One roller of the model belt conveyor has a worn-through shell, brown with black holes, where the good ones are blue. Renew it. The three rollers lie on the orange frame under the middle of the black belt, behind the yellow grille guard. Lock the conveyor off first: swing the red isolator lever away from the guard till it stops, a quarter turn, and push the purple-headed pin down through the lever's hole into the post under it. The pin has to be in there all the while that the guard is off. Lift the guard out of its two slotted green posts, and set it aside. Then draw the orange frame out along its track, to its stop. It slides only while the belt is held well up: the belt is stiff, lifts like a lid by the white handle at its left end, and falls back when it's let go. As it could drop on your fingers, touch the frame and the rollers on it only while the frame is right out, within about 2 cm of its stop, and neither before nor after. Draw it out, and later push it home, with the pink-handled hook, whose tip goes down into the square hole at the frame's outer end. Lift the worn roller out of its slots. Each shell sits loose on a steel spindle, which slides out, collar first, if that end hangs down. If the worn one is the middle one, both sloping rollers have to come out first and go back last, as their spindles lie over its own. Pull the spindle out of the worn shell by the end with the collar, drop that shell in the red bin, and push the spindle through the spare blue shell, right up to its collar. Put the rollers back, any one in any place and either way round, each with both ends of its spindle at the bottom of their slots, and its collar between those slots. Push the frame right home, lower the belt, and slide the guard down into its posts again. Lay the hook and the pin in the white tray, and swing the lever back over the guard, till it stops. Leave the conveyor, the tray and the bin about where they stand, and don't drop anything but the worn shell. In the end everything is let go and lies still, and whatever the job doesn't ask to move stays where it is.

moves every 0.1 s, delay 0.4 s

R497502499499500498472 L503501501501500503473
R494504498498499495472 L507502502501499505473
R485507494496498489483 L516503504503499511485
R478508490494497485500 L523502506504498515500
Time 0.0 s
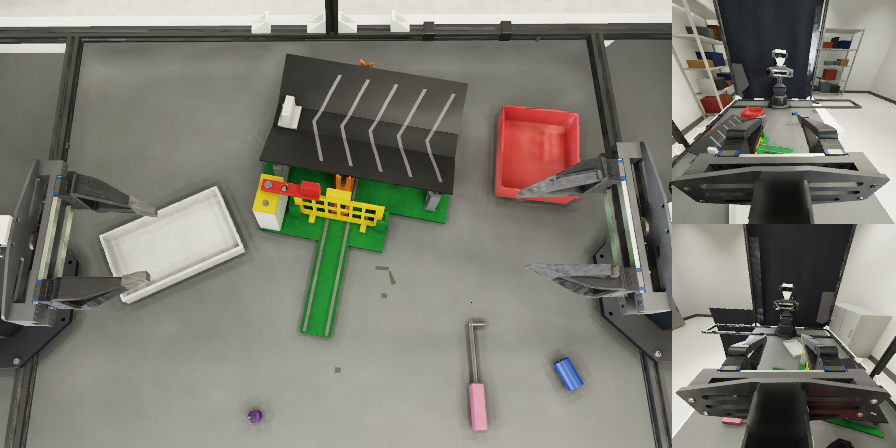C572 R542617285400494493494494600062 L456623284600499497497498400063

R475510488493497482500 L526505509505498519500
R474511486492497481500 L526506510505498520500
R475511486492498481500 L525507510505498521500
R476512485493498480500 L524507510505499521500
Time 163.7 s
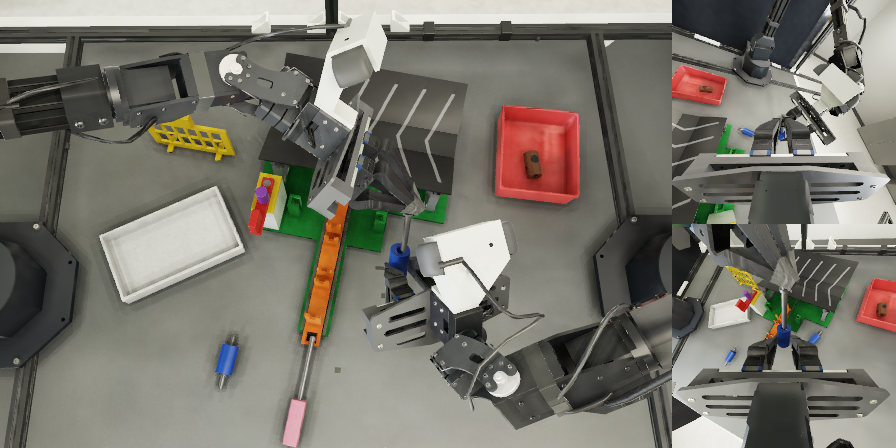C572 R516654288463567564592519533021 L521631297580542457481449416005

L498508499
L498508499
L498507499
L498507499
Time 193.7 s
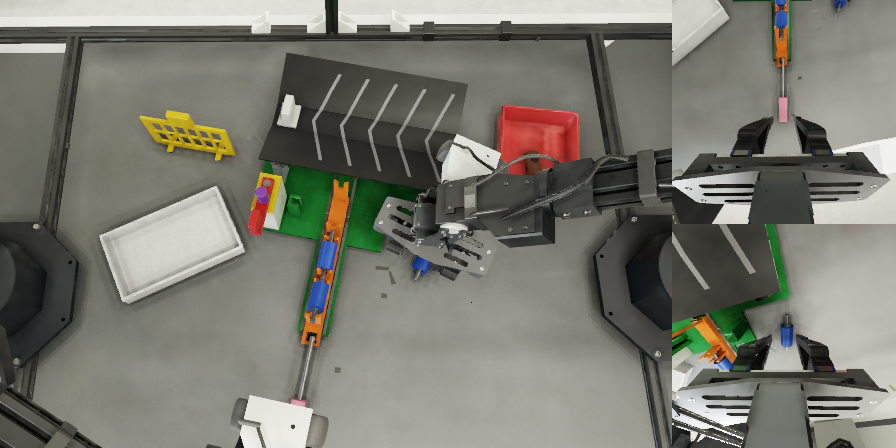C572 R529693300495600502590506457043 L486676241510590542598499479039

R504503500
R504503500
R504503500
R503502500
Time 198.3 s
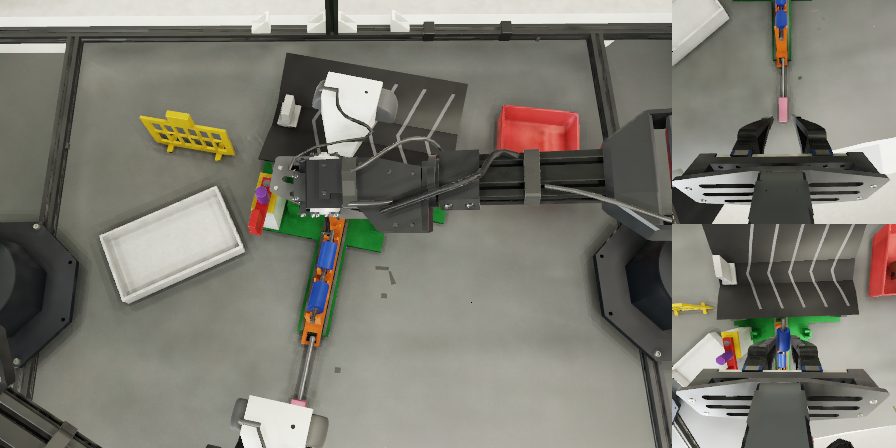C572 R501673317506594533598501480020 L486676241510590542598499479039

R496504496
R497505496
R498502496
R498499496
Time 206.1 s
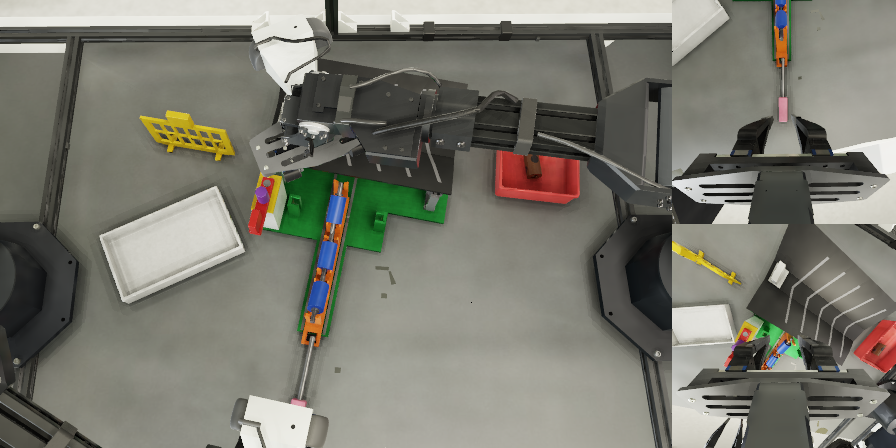C572 R493667327493598518591499542051 L486676241510590542598499479039

R487492522499481506500
R487493522500481506500
R487493522500481506500
R487494521501481507500
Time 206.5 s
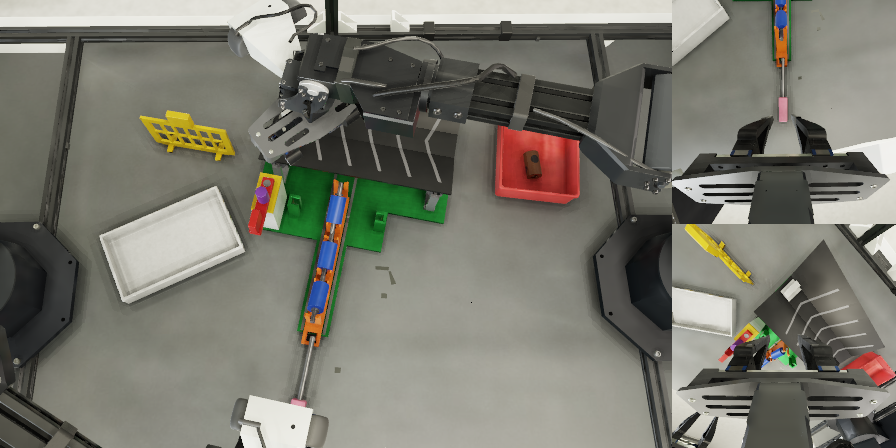C572 R490665333487598512577502564051 L486676241510590542598499479039

R488494521501481507500
R488494522502482507500
R487494522503482508500
R487497522504482508500
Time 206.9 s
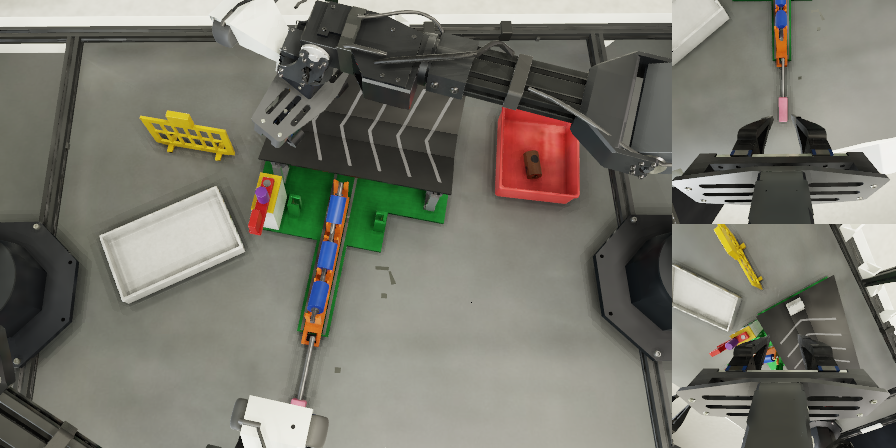C572 R487665339481598508557504582051 L486676241510590542598499479039

R487499521504482508500
R490498515502489506500
R493501511501495505500
R495503507500498504500
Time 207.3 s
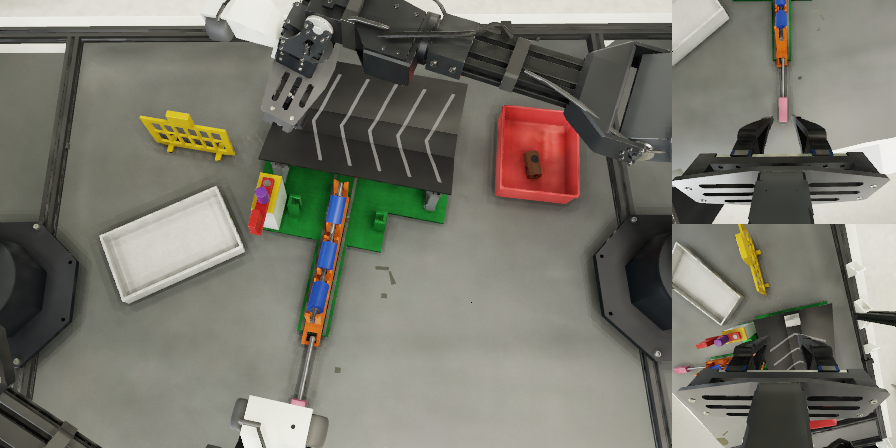C572 R484665344474596505534504594051 L486676241510590542598499479039

R495507505500499503500
R498509504
R499509504499499502500
R499508504
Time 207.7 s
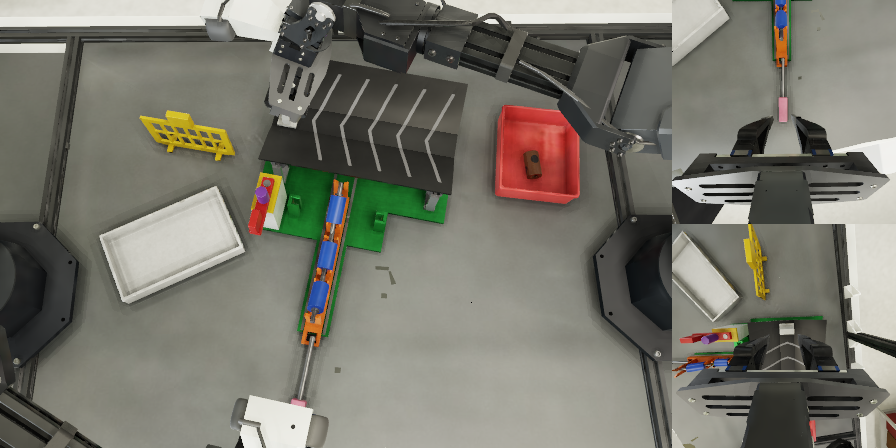C572 R481666348469595504520502598051 L486676241510590542598499479039

R499507505
R499506505500500501500
R499503504
R499501504
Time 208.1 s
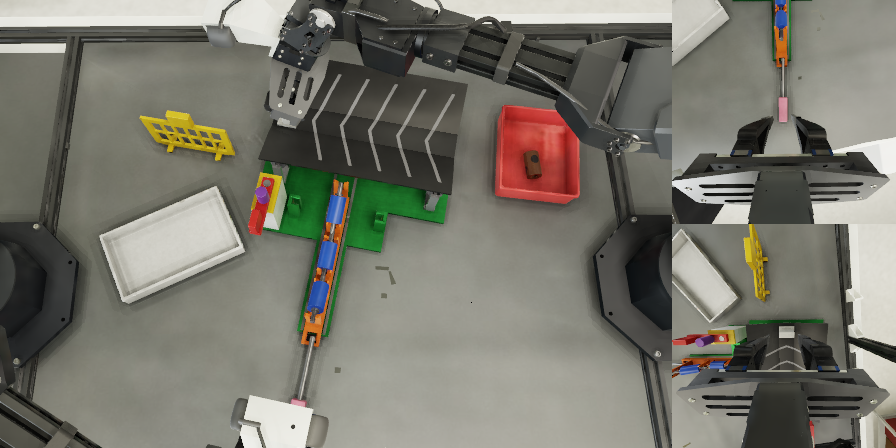C572 R481669348468595504518502598051 L486676241510590542598499479039

R499500503
R499500503
R499499503
R499499503
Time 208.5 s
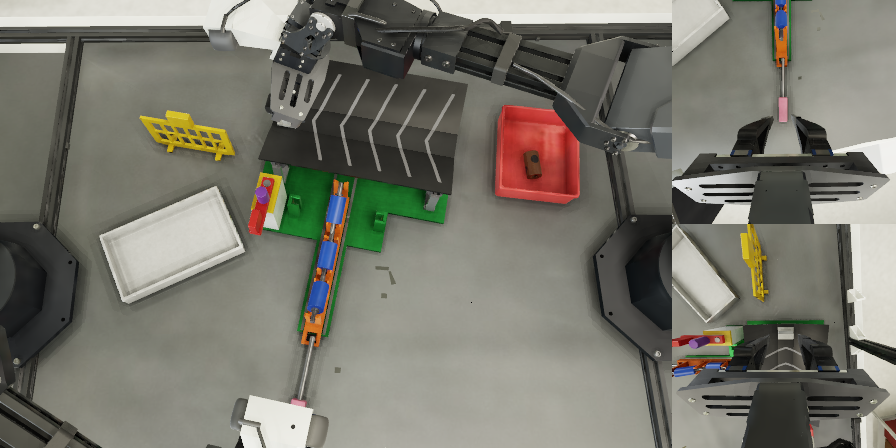C572 R481671349468595504517502598051 L486676241510590542598499479039

R499499503
R500499503
R500500502
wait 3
L500503500
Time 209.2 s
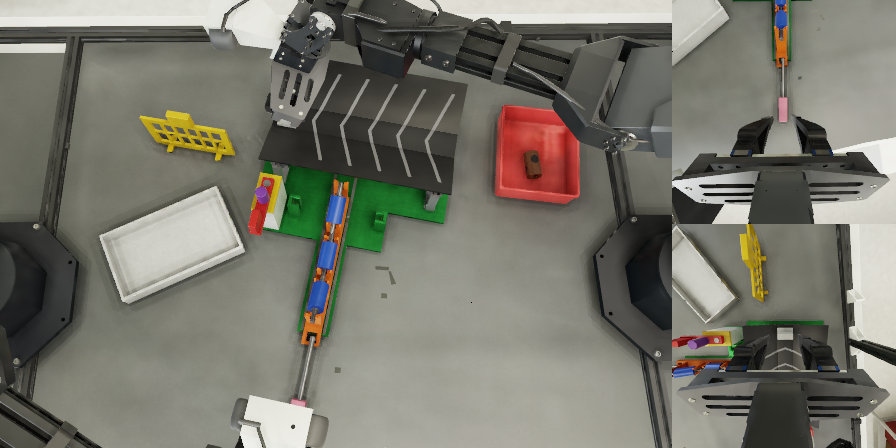C572 R481671349467594504518502598051 L486676241510590542598499479039

L501505500
L501513500
L500519499
L499524501
L499524501
L498520501
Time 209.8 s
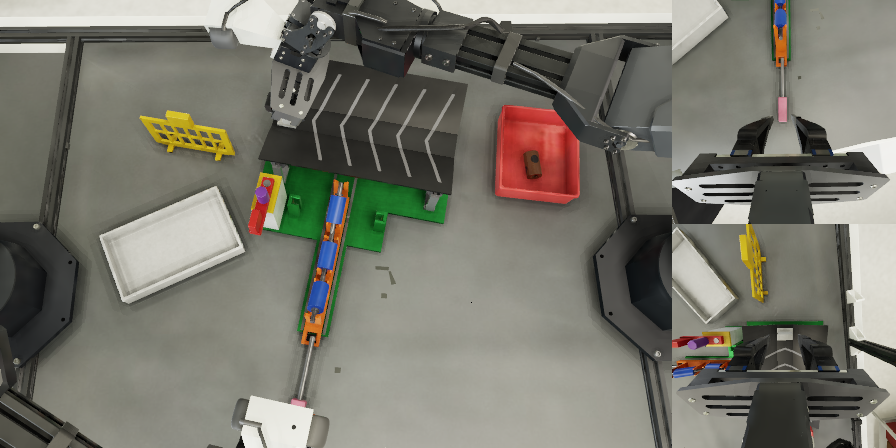C572 R480671349467594504518502598051 L487677240510590542598499479039

L497518501
L498515501
L497513501
L497511502
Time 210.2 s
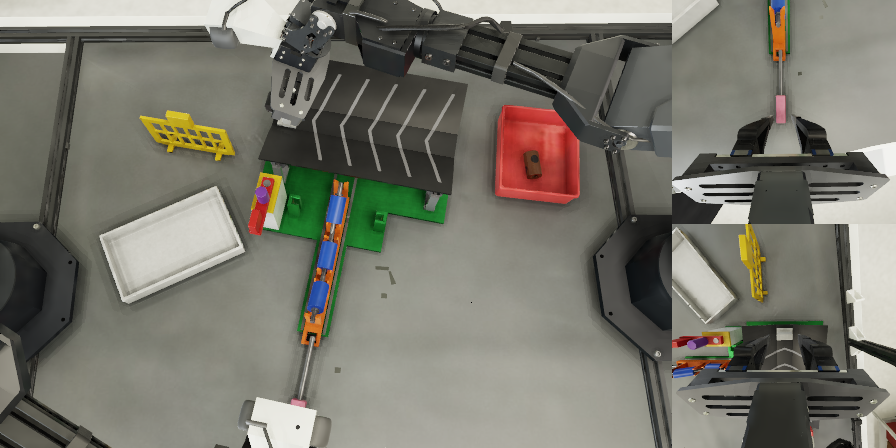C572 R480671350467594504518502598051 L487684240511590542598498479039

L497511501
L497510502
L497511501
L498509501
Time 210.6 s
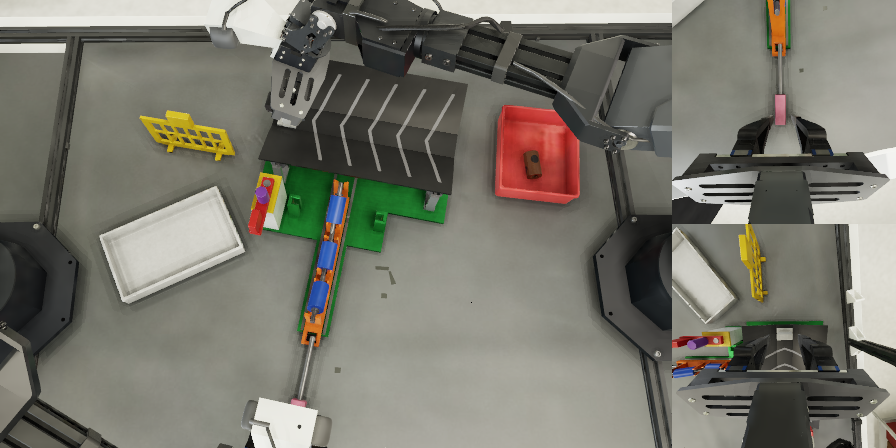C572 R480671350467594504518502598051 L487688240511590542598498479039

L498507501
L497505502
L497503502
L497503502
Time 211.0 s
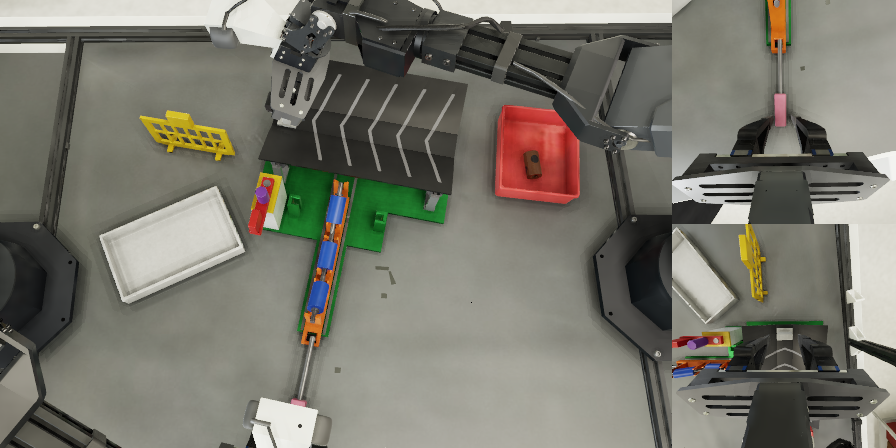C572 R480671350467594504518502598051 L487691240511590542598498479039

L498502501
L498502501
L498502501
L497502501
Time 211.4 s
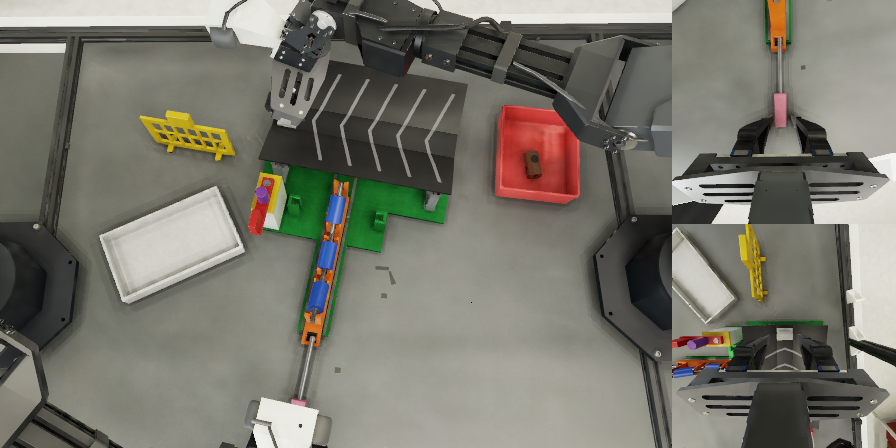C572 R480671350467594504518502598051 L487692240511590542598499479039

L498502501
L498502501
L498502501
L498502501
L498502501
L498502501
L498502501
R500502500 L497502502
R500504500 L496502503
R500512500 L498501502499500500461
R501518501 L500499501499500500461
R500519501 L500498500499500500475
R500517502 L500498499499500499481
R500515502 L500498499499500500481
R501515502 L500497500499500500481
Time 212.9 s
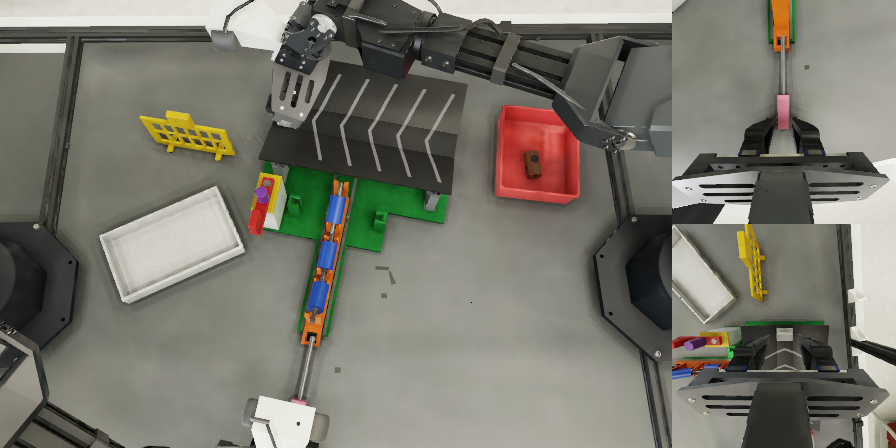C572 R481673349467594504518502598051 L486693241510590543598499479022

R501510501 L500497500
R500505502 L500498499
R500502502 L500496499
R501501502 L500494499
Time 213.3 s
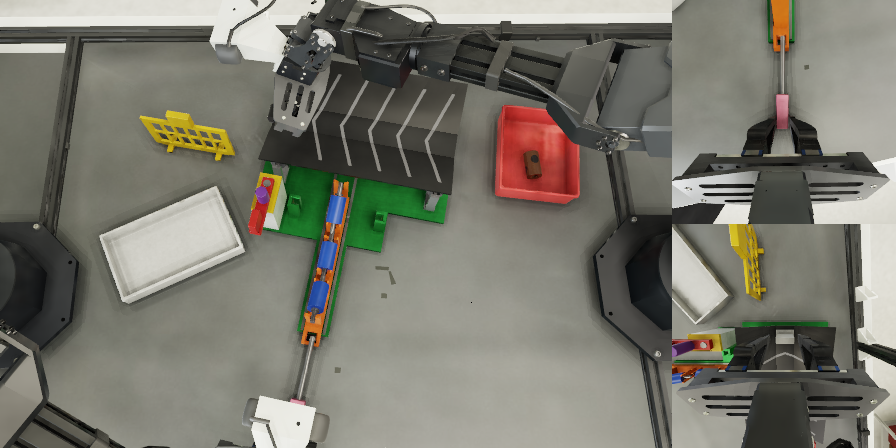C572 R480679349467594504517502598051 L486693241510590542598499479020

R500501502500500501460 L501490499
R501501502500500501460 L502486498
R501500502500500500462 L503487498
R500500500500500500469 L504488497
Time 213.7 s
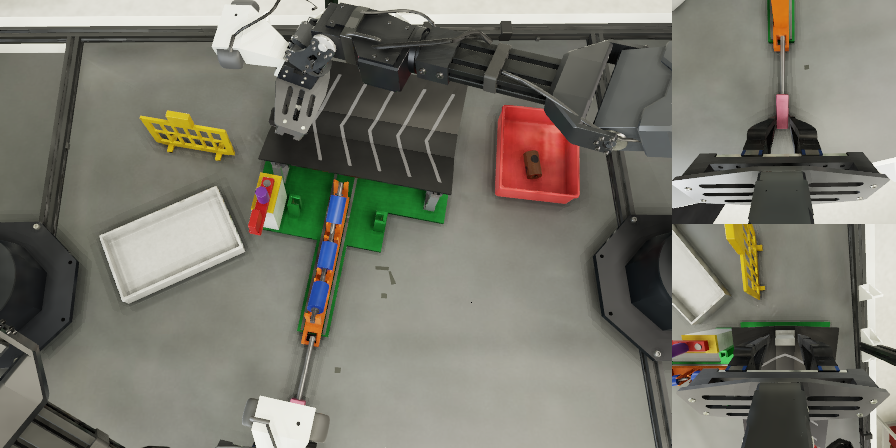C572 R481680349467594503517502598051 L486693241510590542598499479020

R500500500500500500469 L504489497
R500500500500500500469 L505489497
R501492500 L505489497
R502485500 L505489497498500497490
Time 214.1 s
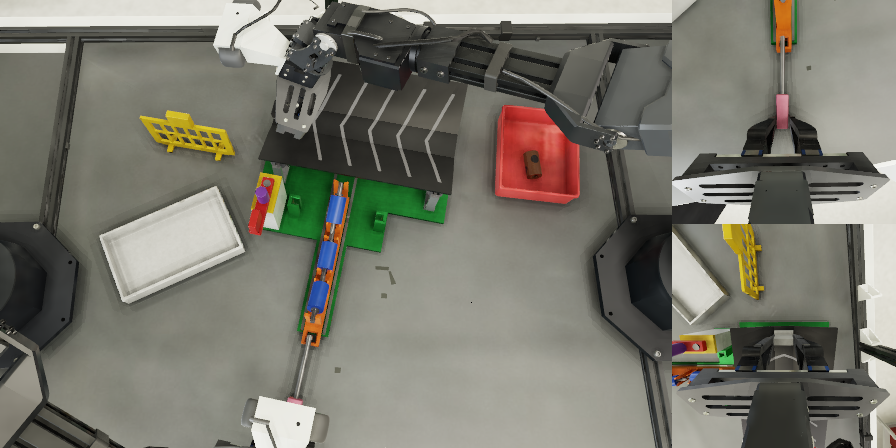C572 R481681350467594504518503598032 L485693241508590543598502479020

R504475499 L505489497
R506464499 L505489497
R511454498 L505489497499500497490
R513449497 L505489497
R516450496 L505489498
R517454497 L505490498
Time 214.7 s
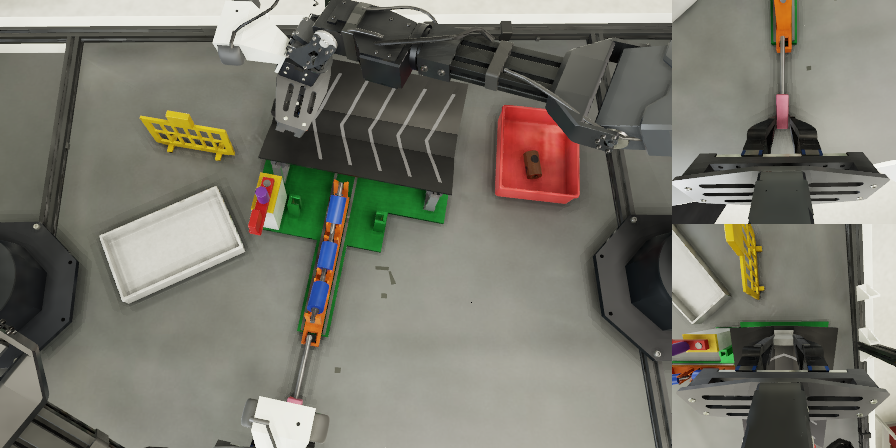C572 R481678350467594503517503598032 L485692241508590543598502479020

R514465497 L504490497
R514471498 L505490498
R513475498 L505490498
R512477498 L505490497498500498490
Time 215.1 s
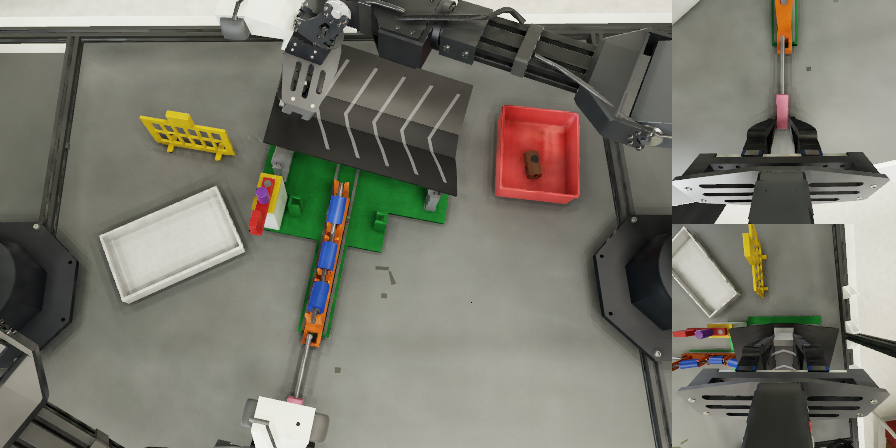C572 R485665349467594503517503598032 L485692241508590544598502479020

R511480498 L505490498
R510485499 L504490497498500498490
R509486499 L504491497498501498490
R509487499 L504490497
